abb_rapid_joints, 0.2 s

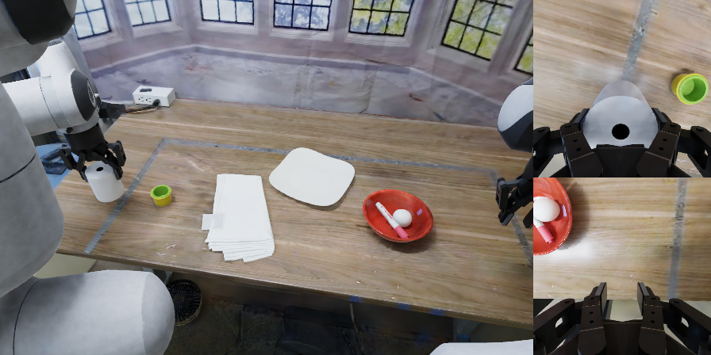R joints -3 -12 -18 -149 -5 137 -62, 399 -400 190, 0 1 -100, 0 -100 -1, 36. L joints 19 12 11 -133 -6 144 -25, 453 510 119, 1 -2 -100, 25 -97 2, 67. Camera -120 -2 703, 73 13 -67, 17 -99 0
T_ROB_R: MoveAbsJ [-2.8,-12.4,-18.1,-148.7,-5.3,136.7,-61.9], vmax, fine, tool0;
T_ROB_R: g_MoveTo 35.8;
T_ROB_L: MoveAbsJ [18.8,11.7,11.2,-132.6,-5.7,143.5,-25.2], vmax, fine, tool0;
T_ROB_L: g_MoveTo 66.6;

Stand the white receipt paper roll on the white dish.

T_ROB_L: MoveAbsJ [11.5,9.1,8.8,-134.1,-2.5,142.9,-37.8], vmax, fine, tool0;
T_ROB_L: g_MoveTo 26.3;
